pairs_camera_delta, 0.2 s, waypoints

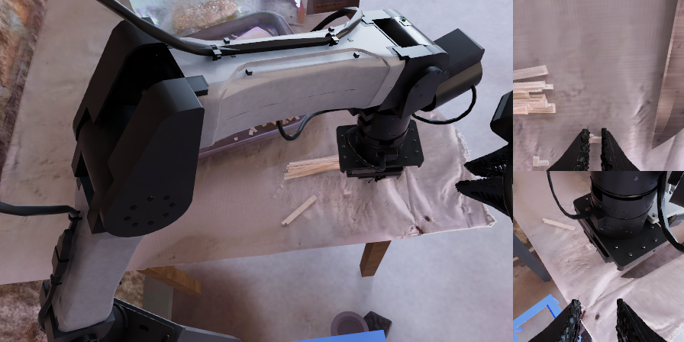R 230 8 395, -54 -4 84, 53 -79 30, 25. L 173 4 558, 18 44 88, 98 -7 -16, 11. Camera 536, -18 -44 -88

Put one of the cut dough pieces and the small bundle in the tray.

R: position x=+0 y=+0 z=+0 rotation rx=+0.1 ry=+0.0 rz=+0.0 grip=+1 | L: position x=+1 y=+4 z=+7 rotation rx=-0.5 ry=-0.4 rz=+0.3 grip=-10
